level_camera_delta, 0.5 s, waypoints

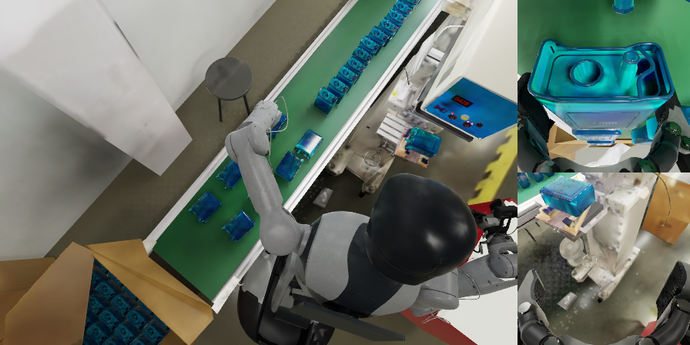R 835 1050 154, -6 28 96, 100 -1 7, 121. L -10 1265 439, -18 95 -24, 81 0 -59, 109. Camera 1290, 0 97 24, 100 0 0

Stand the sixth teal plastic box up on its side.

L503469499520513484459
